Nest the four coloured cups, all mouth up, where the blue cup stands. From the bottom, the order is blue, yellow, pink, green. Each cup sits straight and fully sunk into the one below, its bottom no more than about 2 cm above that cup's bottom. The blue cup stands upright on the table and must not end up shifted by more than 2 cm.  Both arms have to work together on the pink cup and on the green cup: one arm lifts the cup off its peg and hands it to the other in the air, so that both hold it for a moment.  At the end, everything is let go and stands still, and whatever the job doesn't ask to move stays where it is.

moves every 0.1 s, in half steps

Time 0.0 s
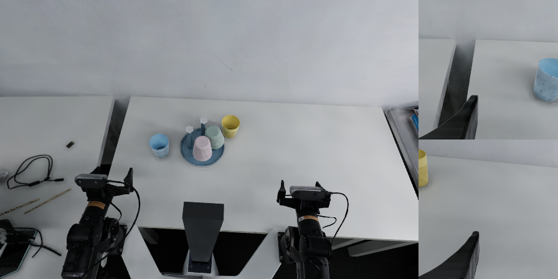C558 R579689327514539591599487491103 L427686337506531595600498495103

R494492502496496498500
R488484505492492498500
R477464515482482495500
R467448526474476494500
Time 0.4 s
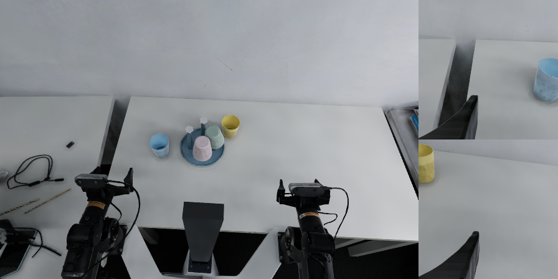C558 R576686329509545589599485497103 L427686337506531595600498495103

R460440540469468492491
R457440551469466492491
R455450561471464492500
R456458565474464494500
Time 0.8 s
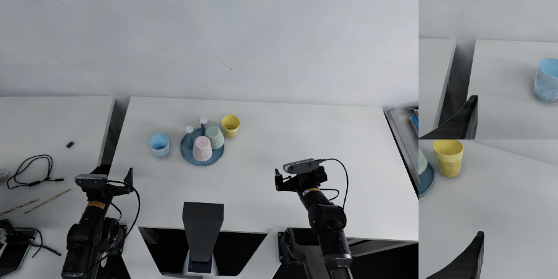C558 R569677337495559580596482519094 L427686337506531595600498495103

R463470554480470497500
R463478558482472499500
R462484564482470499500
R464484566484472499500
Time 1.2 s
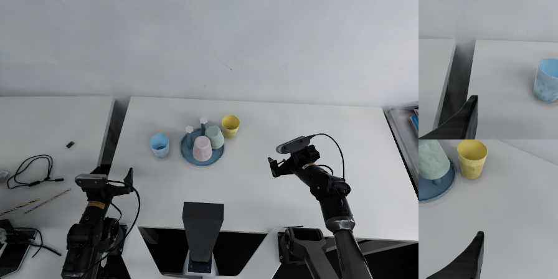C558 R563673347484568572592484537094 L427686337506531595600498495103

R460490568486470499500
R458496573486470501500
R454500575486468501500
R467500550492476502500
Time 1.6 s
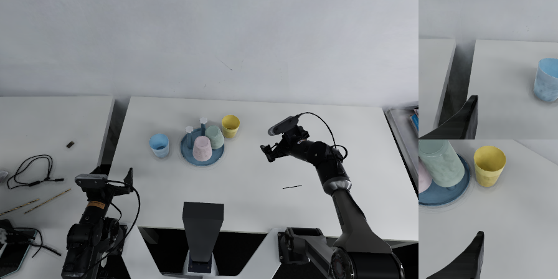C558 R557673359473574562585487552094 L427686337506531595600498495103

R467508550492478502500
R461510558492476502500
R456514571492472504500
R465512554494478504500
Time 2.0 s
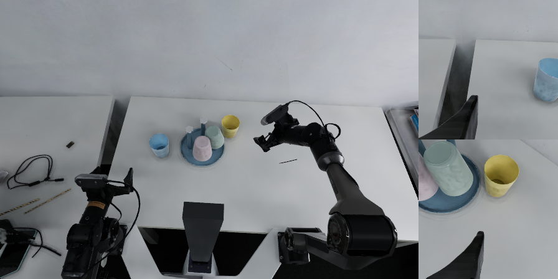C558 R553675368466576556579490561094 L427686337506531595600498495103

R465516552494478504500
R459522556494476504500
R454528565494472506500
R465522548496478506500
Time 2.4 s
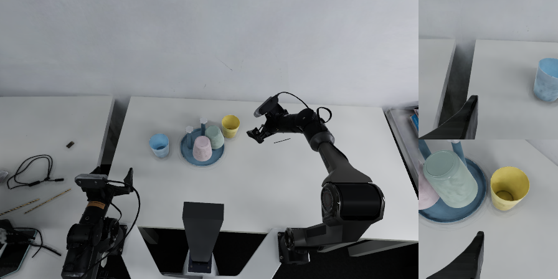C558 R546679379457577548570495572094 L427686337506531595600498495103

R466522542498480506500
R468522540498482506500
R468524538498482506500
R472522532498484506500
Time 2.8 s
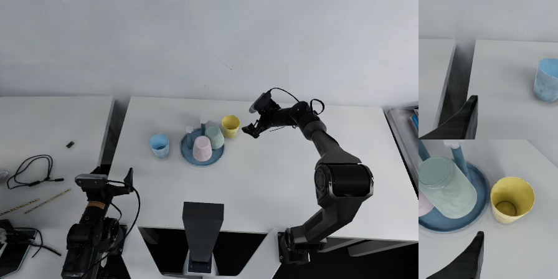C558 R543684386452576544564496577094 L427686337506531595600498495103

R473516526498486504500
R479510519498488504500
R483508515498490504500
R485508511498492504500
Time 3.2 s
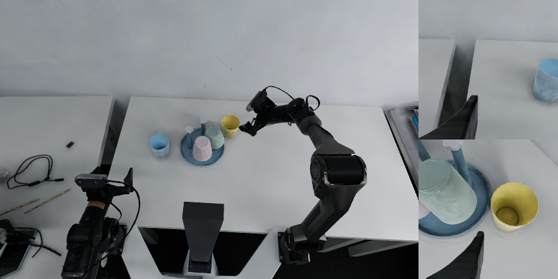C558 R540686389449576541560498580094 L427686337506531595600498495103

R485508511498492504500
R485508511498492504500
R485506511500492504500
R484506509500492504500
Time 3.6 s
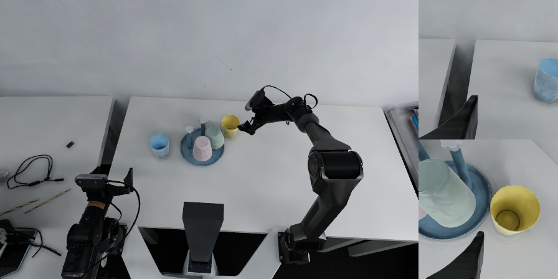C558 R539688391447575539558498582094 L427686337506531595600498495103

R488502507500494502500
R490500503
R492498500
R494498498
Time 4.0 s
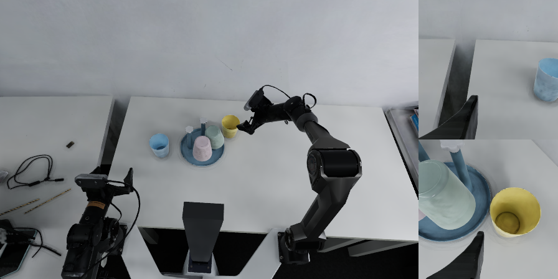C558 R538688392446575539557498582094 L427686337506531595600498495103

R494498498
R494498498
R494500498
hold
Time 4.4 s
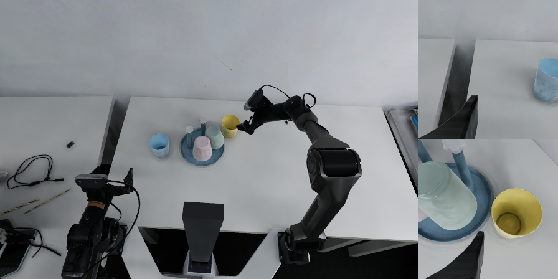C558 R538688392446575538556499583094 L427686337506531595600498495103

hold
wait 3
R494508504
R486518509
R473540520
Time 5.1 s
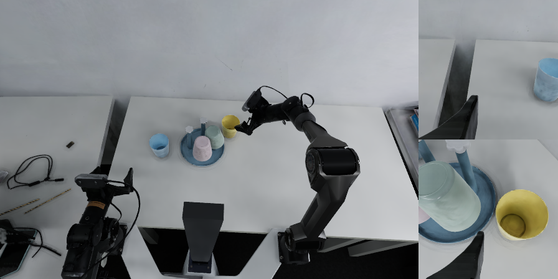C558 R536690392444575536555500584094 L427686337506531595600498495103

R465552526
R473544526
R479536523
R483530523
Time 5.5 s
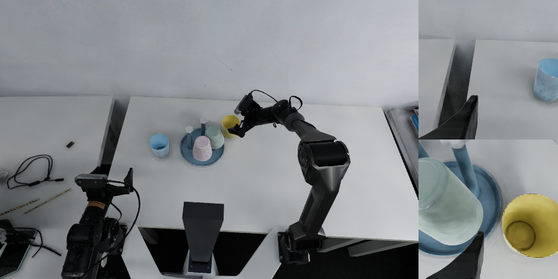C558 R530698394444575535554501584094 L427686337506531595600498495103

R483528521
R485524519
R489520517
R495512514
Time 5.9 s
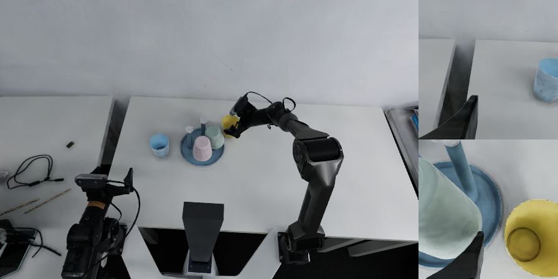C558 R527702396444575535554501584094 L427686337506531595600498495103

R497510512
R497510512
R495512512
R495514512
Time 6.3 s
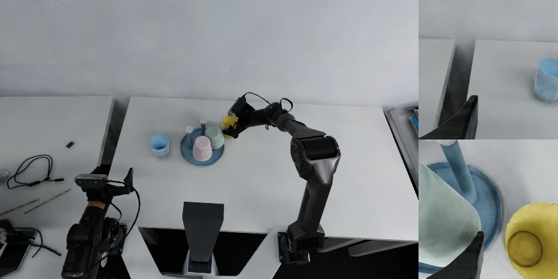C558 R526704397444575535554501584094 L427686337506531595600498495103

R497510510
R500504508502502500495
R504500508502502500495
R504498506502502500490
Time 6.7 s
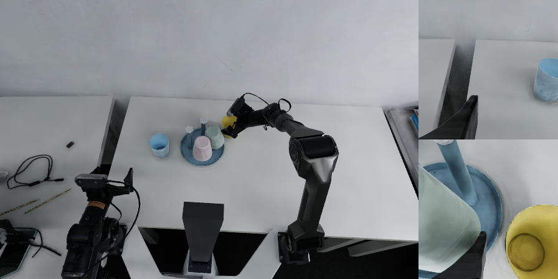C558 R525705398444575536554501584088 L427686337506531595600498495103

R504498506502502500490
R506500506502502498490
R504500504502502498490
R504500504500502500490
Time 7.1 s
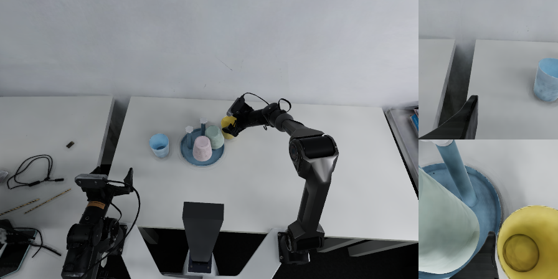C558 R525705398444575536554501584075 L427686337506531595600498495103

R502500502500502500490
R502500502500502500495
R500500500500500500495
R502500500500500500495
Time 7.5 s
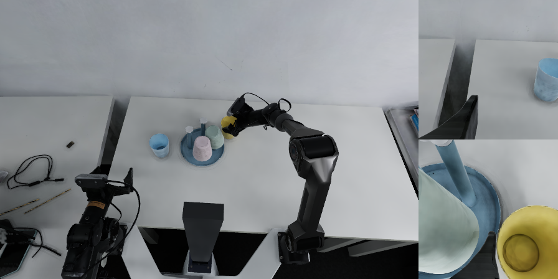C558 R525705398444575536555500584075 L427686337506531595600498495103

R500500500500500500505
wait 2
R500486500
R500470500
R500434498
R500400498
R494372492
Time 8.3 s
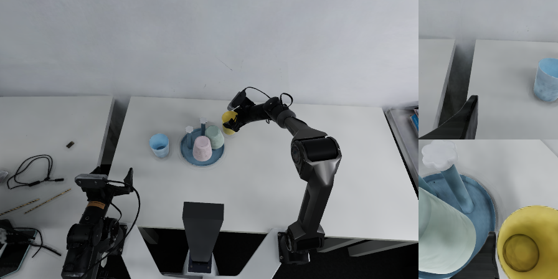C558 R525696400445575537556500583075 L427686337506531595600498495103

R489364489
R475368481500496500500
R461374476498494500500
R436392468498490500500
